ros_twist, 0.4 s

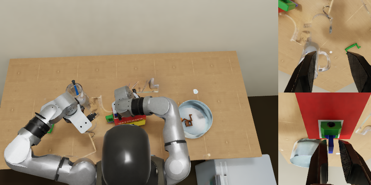R 277 -42 129, 6 -36 -93, 99 17 0, 16. L 221 204 203, 6 6 -100, -65 76 1, 43. Camera -42 -15 1046, 39 -3 -92, -4 -100 1

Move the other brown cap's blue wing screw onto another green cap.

right_twist: {linear: {x: -0.010, y: 0.058, z: 0.075}, angular: {x: 0.11, y: 0.00, z: 0.01}}
right_gripper: {position: 0.024}
left_twist: {linear: {x: 0.000, y: 0.000, z: 0.000}, angular: {x: 0.00, y: 0.00, z: 0.00}}
left_gripper: {position: 0.044}
